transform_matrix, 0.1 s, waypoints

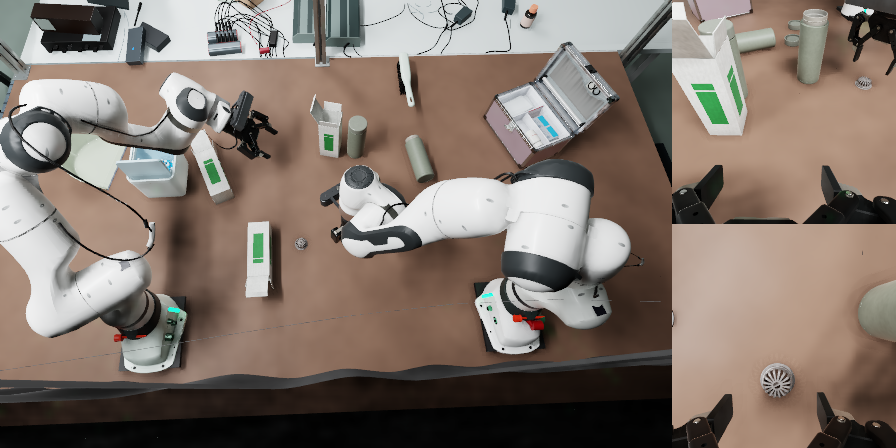R 227 -71 58, 0 0 -100, 54 -84 0, 79. L 507 166 136, -18 -75 -64, -97 24 0, 90. Camera -217 7 1226, 38 -2 -93, -5 -100 1
right matrix: 0.842 0.539 0.002 0.227 0.539 -0.842 0.000 -0.071 0.002 0.001 -1.000 0.058; gripper: 0.079
left matrix: -0.151 -0.972 -0.180 0.507 -0.619 0.235 -0.749 0.166 0.770 -0.001 -0.637 0.136; gripper: 0.090

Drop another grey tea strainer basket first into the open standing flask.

right matrix: 0.842 0.539 0.000 0.227 0.539 -0.842 0.001 -0.070 0.001 -0.001 -1.000 0.049; gripper: 0.062
left matrix: -0.148 -0.972 -0.182 0.507 -0.612 0.235 -0.755 0.166 0.777 0.000 -0.629 0.136
